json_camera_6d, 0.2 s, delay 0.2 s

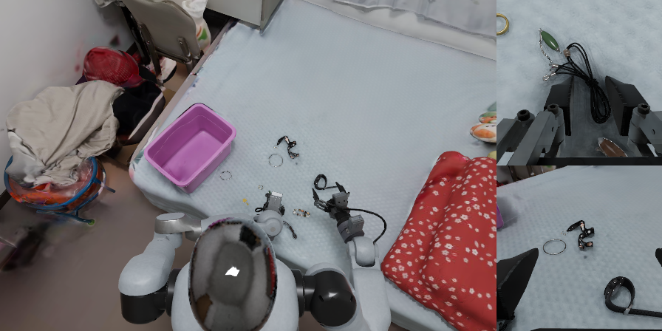R 302 79 1200, -26 -70 66, 96 -23 13, 98. L 127 173 1384, 18 -14 97, 96 23 -14, 30. Camera 1337, 2 -42 -91
{"right": {"position": [0.302, 0.079, 1.200], "rotation": [-0.062, -0.674, -0.736, 0.963, -0.235, 0.134], "gripper": 0.098}, "left": {"position": [0.127, 0.173, 1.384], "rotation": [0.203, -0.964, -0.173, 0.963, 0.229, -0.141], "gripper": 0.030}}

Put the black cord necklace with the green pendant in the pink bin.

{"right": {"position": [0.302, 0.079, 1.200], "rotation": [-0.062, -0.674, -0.736, 0.963, -0.235, 0.134], "gripper": 0.098}, "left": {"position": [0.128, 0.172, 1.385], "rotation": [0.203, -0.964, -0.174, 0.963, 0.229, -0.141], "gripper": 0.030}}
